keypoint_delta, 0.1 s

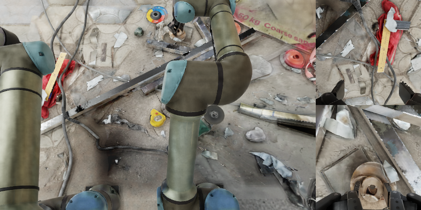R 111 916 719, 0 100 -2, -72 -1 -69, 40. L -415 646 410, 7 94 34, -98 0 19, 88. Camera 974, 1 94 33, 100 -1 0

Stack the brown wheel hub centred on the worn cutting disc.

R505454500474500458531500514 L500500500504501499495500501
